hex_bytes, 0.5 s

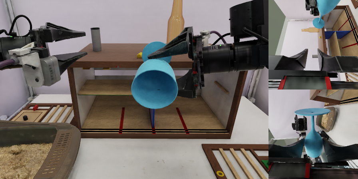R 52 122 374, -93 20 32, 25 96 11, 73. L -121 71 419, 92 -1 39, 0 100 3, 40. Camera 425, 0 40 92, 100 0 0

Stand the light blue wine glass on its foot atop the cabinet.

7A27418C19046E49375098668118A78079CD7F48B5
